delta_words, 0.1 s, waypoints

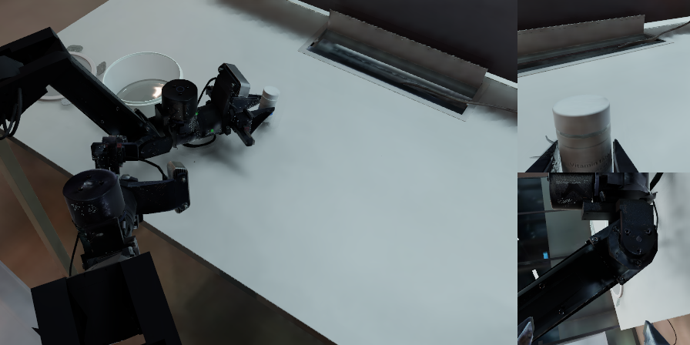R -205 598 516, -10 26 96, -8 96 -26, 67. L 10 702 746, 87 12 49, 49 -1 -87, 32. Camera 748, 0 77 64, 100 0 0

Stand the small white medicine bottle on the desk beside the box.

R right 0 tipaway 0 close 1 L right 2 down 6 tipaway 1 tipright 1 close 14
